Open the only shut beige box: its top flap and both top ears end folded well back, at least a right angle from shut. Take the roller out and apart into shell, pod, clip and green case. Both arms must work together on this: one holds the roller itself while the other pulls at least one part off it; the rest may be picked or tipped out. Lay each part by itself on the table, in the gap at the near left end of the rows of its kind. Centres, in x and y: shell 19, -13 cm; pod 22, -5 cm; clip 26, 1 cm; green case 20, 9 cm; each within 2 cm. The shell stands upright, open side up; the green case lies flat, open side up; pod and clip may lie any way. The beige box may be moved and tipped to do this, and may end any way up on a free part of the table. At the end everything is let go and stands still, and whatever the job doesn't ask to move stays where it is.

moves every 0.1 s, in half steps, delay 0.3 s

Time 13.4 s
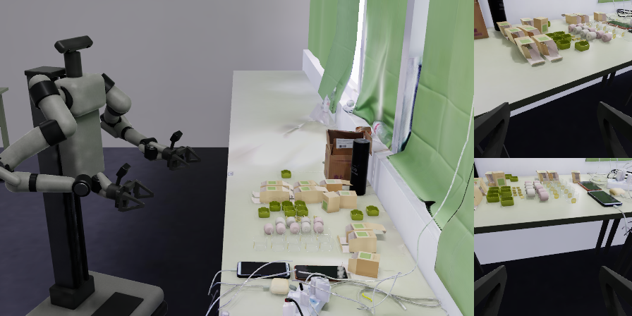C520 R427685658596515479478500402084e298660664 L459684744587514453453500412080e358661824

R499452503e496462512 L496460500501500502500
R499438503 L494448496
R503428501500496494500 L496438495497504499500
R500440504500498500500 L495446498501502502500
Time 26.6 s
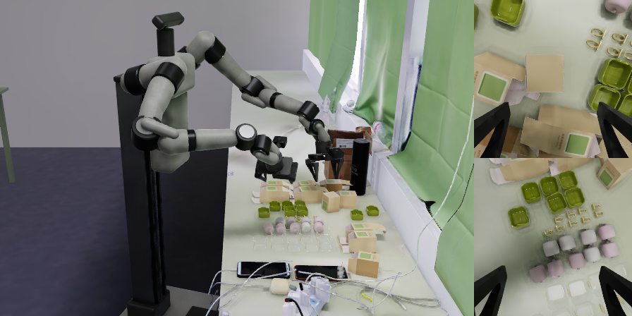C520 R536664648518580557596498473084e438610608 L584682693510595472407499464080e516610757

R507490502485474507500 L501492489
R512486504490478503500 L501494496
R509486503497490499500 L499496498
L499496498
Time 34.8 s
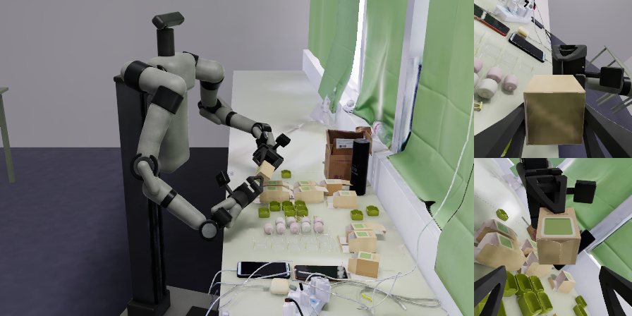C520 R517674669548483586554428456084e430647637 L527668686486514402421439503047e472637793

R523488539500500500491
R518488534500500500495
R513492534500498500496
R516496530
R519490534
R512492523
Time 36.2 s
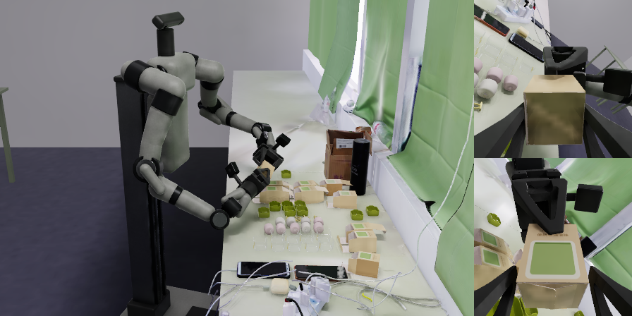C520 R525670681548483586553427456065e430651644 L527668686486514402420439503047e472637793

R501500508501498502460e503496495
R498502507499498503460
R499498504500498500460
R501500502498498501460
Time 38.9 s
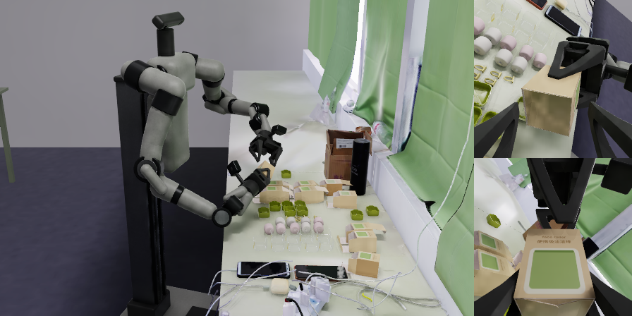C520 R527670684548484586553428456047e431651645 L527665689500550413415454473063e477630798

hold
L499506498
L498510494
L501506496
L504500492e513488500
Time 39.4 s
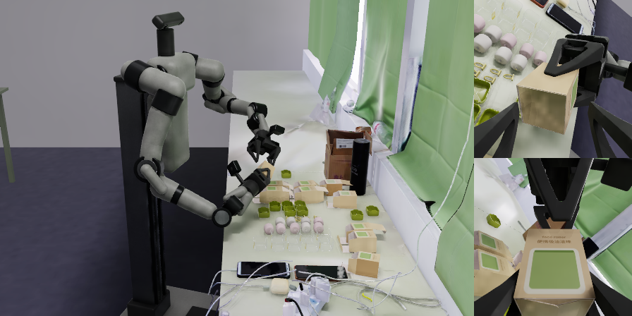C520 R527670684548484586553428456047e431651645 L526665689501551414415455472063e477629799

L501498489e517486501
L503498491
L501500489
L499500492
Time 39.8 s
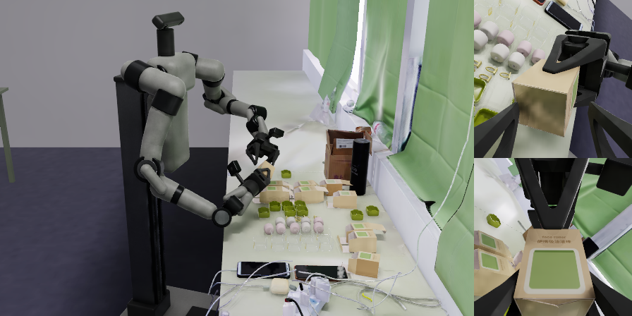C520 R527670684548484586553428456047e431651645 L525667688501550414416453472063e477629798

R499496503 L500496494e506494500
R497496505 L499496496e506492500
R497496505 L499496498
R498494507 L499494498
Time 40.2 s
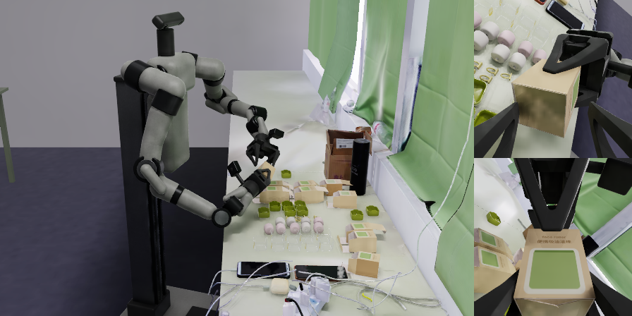C520 R527671683549484586554428457047e431651644 L525668686501551414415455472063e478628798

R498494507 L499494496
R497494505 L499494496
R499494504 L499496498
R497496505 L501498497
R497496505 L501498497
R497494505 L503500495
R499494504 L503500495e515486499
R499496503 L501500496e513486502
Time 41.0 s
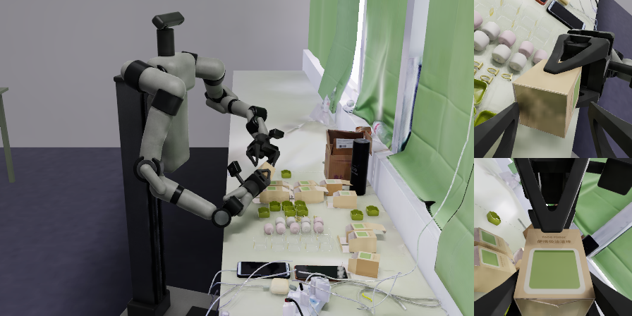C520 R527671683549485586554428457047e431651644 L526668686502551414415455472063e479628798

R497496505
R497494505 L501496497
R497494505
R497496505
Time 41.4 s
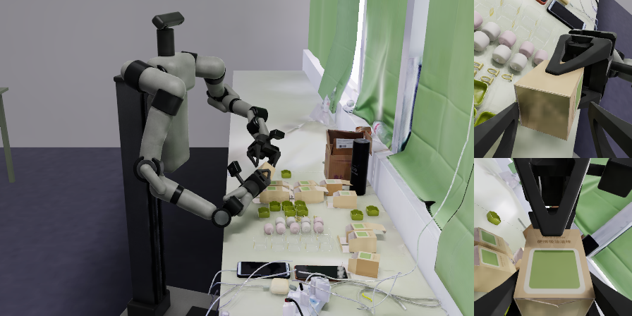C520 R527671683549485586554428457047e431651644 L526669686501551414415455472063e481626798

R497496505
R497496505
R497494505
R497494505 L499496503494508506500
R497496505 L499494504487516511500
R497496505 L499492509485520511500
R497494505 L499490509485520511500
R499496504 L496488508492512507500e515474506
R501496504 L493488504e511472509
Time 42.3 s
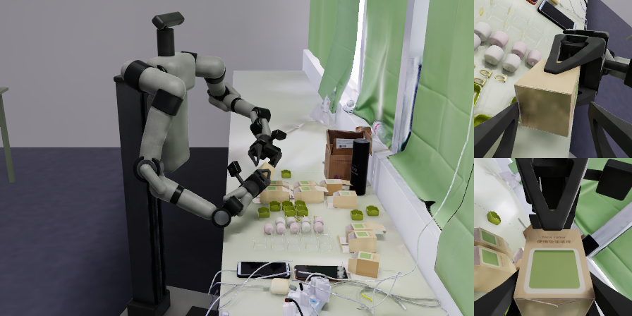C520 R527671683549485586554428457047e430651644 L526669686495548412416451478063e482625798

R501496502 L492488502
L492488502
L494488502
R501502497 L497490505
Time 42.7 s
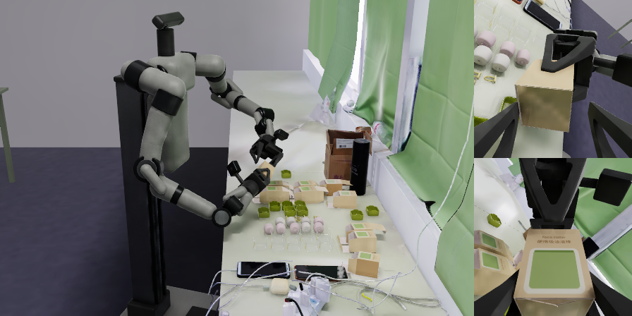C520 R526670684548484586553427457047e431651644 L526667688485542410417445488063e484621800

R503504495 L501490508
R503504495 L499490511e508468512
R503502495 L499490511e510466511
L499492509
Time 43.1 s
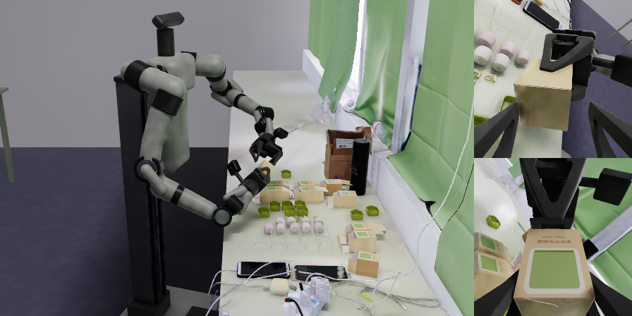C520 R526670684547483586553427457047e431651645 L526666689485542410417445488063e484619801

L499496503
L497496499
L497494499
L499494498
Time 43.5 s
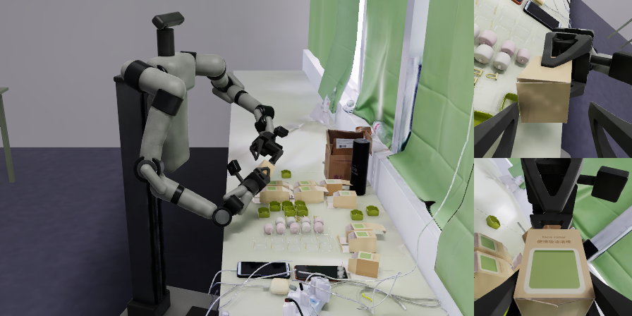C520 R526670684547483586553427457047e431651645 L526666691485542410417445488064e485615802

L499494498
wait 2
L506504494494506502506
L511512488491512505506
L506508494495506504500
L491492499
L490482514
L495484531
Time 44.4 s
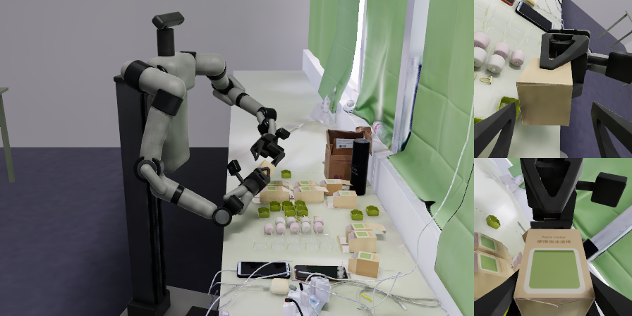C520 R526670684548483586553427457047e431651645 L526666690480537409418443495069e486617801

L490478533e504438526
L483476531e506432523
L470476516499506503500
L463476504497508503500
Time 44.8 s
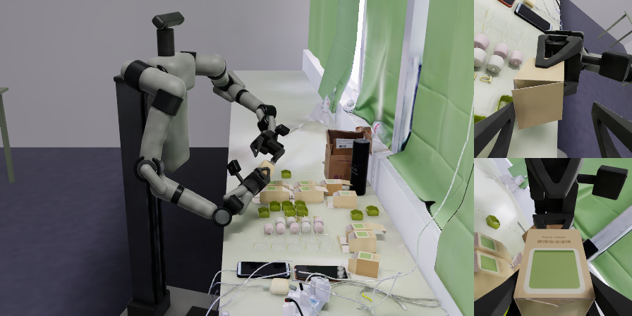C520 R526670684548483586553427457047e431651645 L526663693480537409418443495070e486613803

L460484488496508506500
L459488478496508506500
L476494491496508506500e505496496
L492496507496508506500e508484498
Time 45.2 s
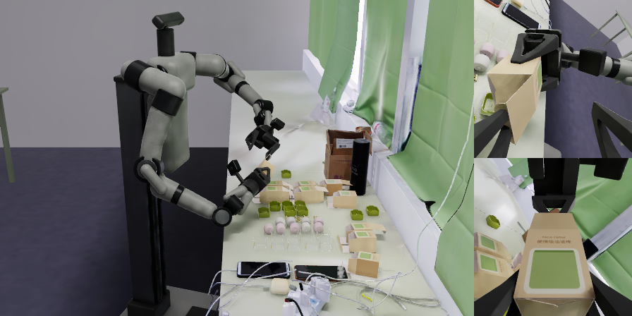C520 R527670684548483586553427457047e431651645 L520658695476535409418442499070e487604806

L527492537493512504494
L542488558489516506494
L550500555487510506488
L545508540483502506492
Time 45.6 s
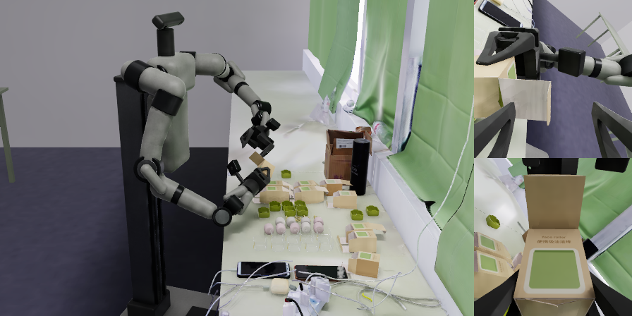C520 R527670684548483586553427457047e431651645 L515656694467528410423437509068e487603806

L545520517478490503490
L547534502473482502494
L536538488473480502492
L528534482473480502500
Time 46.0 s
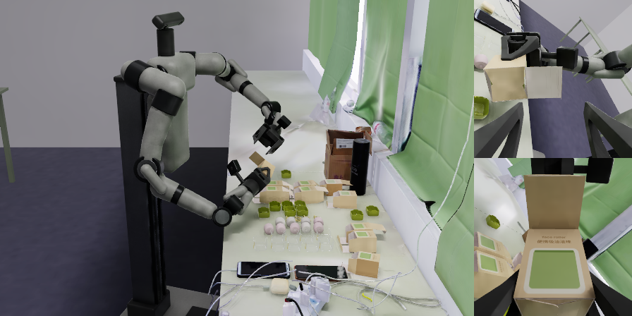C520 R527670684548483586553427457047e431651645 L523655703461518410426436519055e488602806

L512522473477484501500
L499518471482486502500
L493514473487488500500
L493512477492490501500
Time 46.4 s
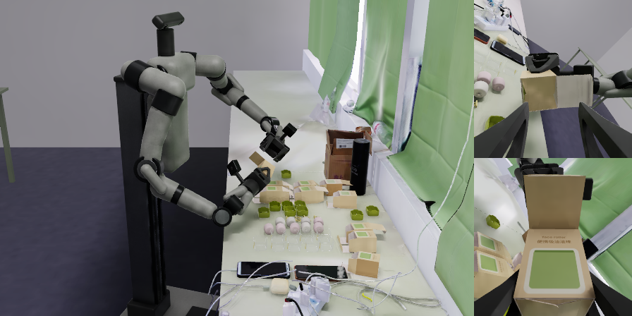C520 R527670684548483586553427457047e431651645 L532661701475498403424439521045e484617802

L494512483494492502500
L495512485494494500500
L496512487494494500500
L493512485494494502500
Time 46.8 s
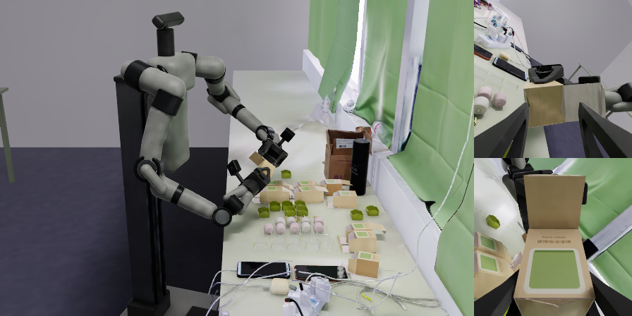C520 R527670684548483586553427456047e431651645 L531662697481489402422441522045e481624799

L493512485496494501500
L497510490
L499508496
L500506500
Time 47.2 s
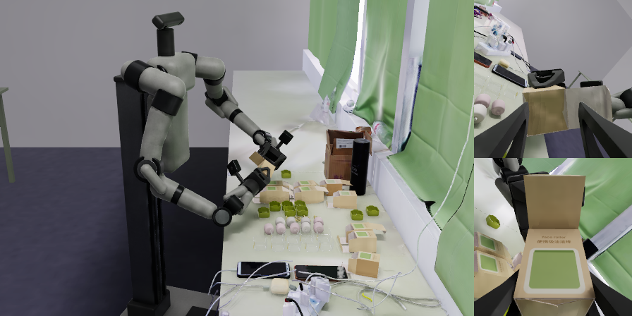C520 R527670684548483586553427457047e431651645 L530663694485484403422442522045e479628797

L500508500
L500508500
L500504500
hold
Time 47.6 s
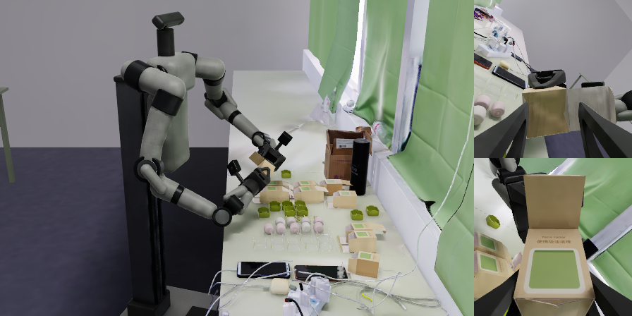C520 R527670684548483586553427457047e431651645 L530663693486483402422442522045e478629797

hold
hold
L498500494
L496500489498498501500
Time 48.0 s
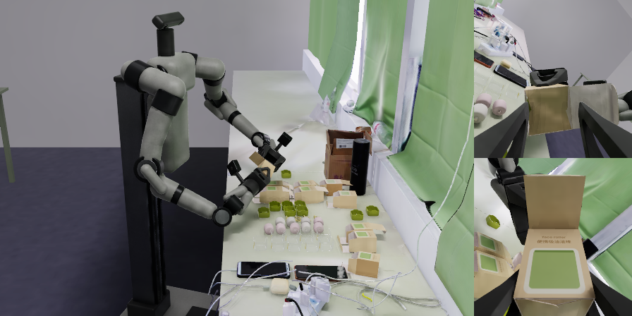C520 R527670684548483586553427457047e431651645 L530664693486484402421442521045e478630797

L496500487
L496502487
L496502487
L496502487
L498500492
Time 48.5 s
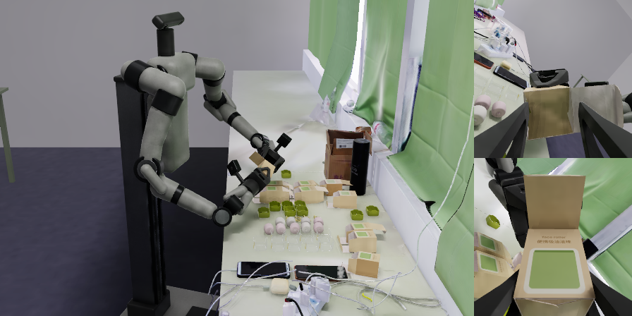C520 R527670684548483586553427457047e431651645 L529665691487483402421442521045e477631796

L496500495
L497500497
L497500497
L497500497
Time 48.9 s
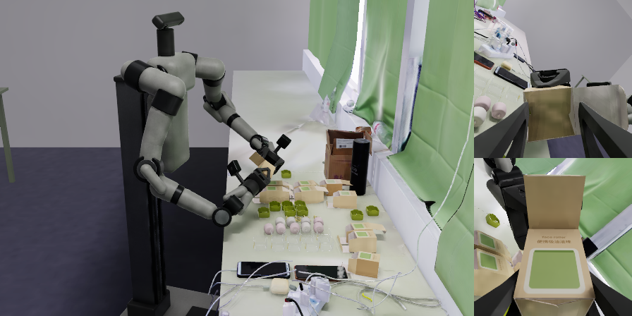C520 R527670683548484586553427457047e431651645 L529665690488483402421442520045e477632795

L497498497
L497498499
L497498499
L499500498
L501502497
L503502497
R499498503 L503502497
R499496503 L503502497
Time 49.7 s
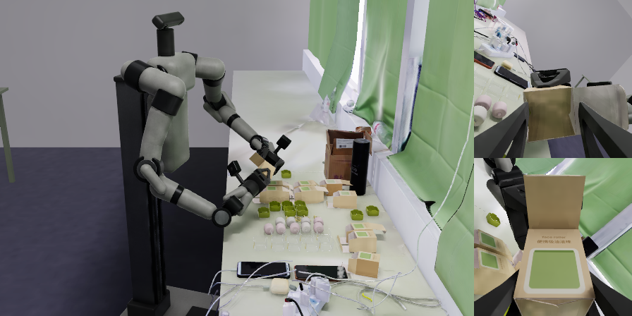C520 R527671683548484586553428456047e431651645 L529666689488483402421442520045e477632794

R499496503 L505502496
R499494503 L504500499
R497492503
R497492505
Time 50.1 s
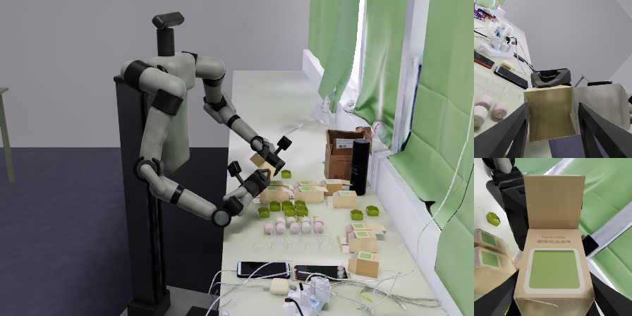C520 R527671683549484586554428456047e431651645 L529666689487483402421442521045e477633794

R497492505
R497492505
R497492505
R497492505
R497492505
R497492505 L498496501
R499492504 L496492499
R497492505 L491490499
R497492505 L489486499
R499494503 L487486500
R499494503 L487486500
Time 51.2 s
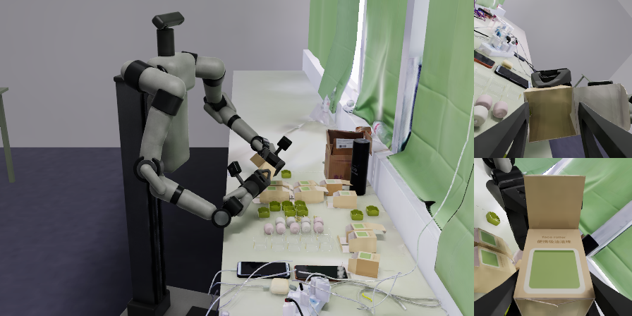C520 R527671683549484586554428456047e431651644 L529666689487484402421442520044e478633794

R501496502 L485488501
L486486502
L490486508
L495486510
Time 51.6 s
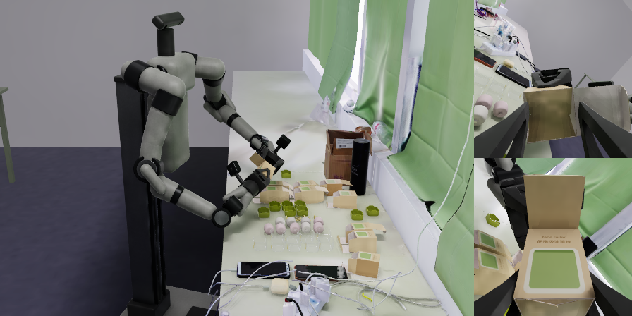C520 R526670683548483586553427456047e431651644 L529665689488485402421442519045e477632795

L498486513
R503502497 L501484515
R504502494 L502486512
R504502494 L502484512
